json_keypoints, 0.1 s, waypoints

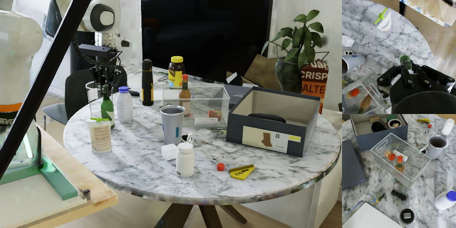R 364 181 147, -13 -6 -99, -44 90 1, 24. Camera -216 -1016 596, 55 75 -38, 81 -59 0
{"arm": {"points": [380.2, 188.3, 265.9, 373.7, 161.2, 147.1, 354.4, 201.0, 147.3]}}

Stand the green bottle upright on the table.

{"arm": {"points": [381.6, 189.8, 264.9, 370.4, 174.4, 146.0, 361.9, 192.7, 146.1]}}
